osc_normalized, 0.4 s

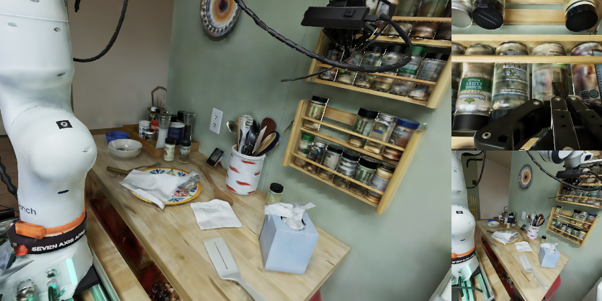R 652 -231 567, 71 0 -71, 0 100 0, 0. Camera -81 -524 514, 69 63 -37, 71 -68 17

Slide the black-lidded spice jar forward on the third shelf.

[0.002, 0.000, -0.002, 0.000, 0.000, 0.000, 1.00]
